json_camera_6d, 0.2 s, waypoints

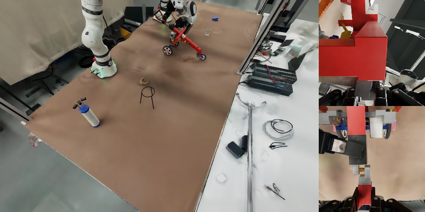R 40 -704 1194, -39 35 85, -44 74 -50, 23. L 107 -666 1218, -65 56 -51, 39 -33 -86, 25. Camera 852, -2 -57 -82
{"right": {"position": [0.040, -0.704, 1.194], "rotation": [0.807, 0.574, 0.139, -0.441, 0.742, -0.505], "gripper": 0.023}, "left": {"position": [0.107, -0.666, 1.218], "rotation": [0.654, 0.756, 0.008, 0.393, -0.331, -0.858], "gripper": 0.025}}

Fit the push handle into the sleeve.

{"right": {"position": [0.042, -0.705, 1.195], "rotation": [0.808, 0.573, 0.138, -0.440, 0.742, -0.506], "gripper": 0.000}, "left": {"position": [0.107, -0.666, 1.218], "rotation": [0.654, 0.756, 0.009, 0.394, -0.330, -0.858], "gripper": 0.000}}
